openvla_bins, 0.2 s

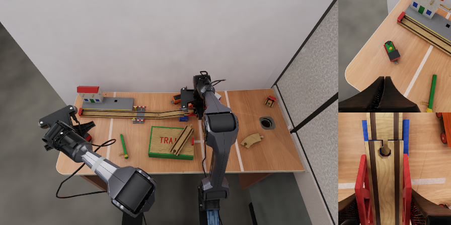R 141 -8 999, 4 51 86, 2 -86 51, 49. L -351 85 763, -26 11 96, 83 -48 28, 1. Camera 921, 0 -50 -86

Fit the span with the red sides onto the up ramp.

128 129 131 128 128 128 92 128 128 128 128 128 128 3
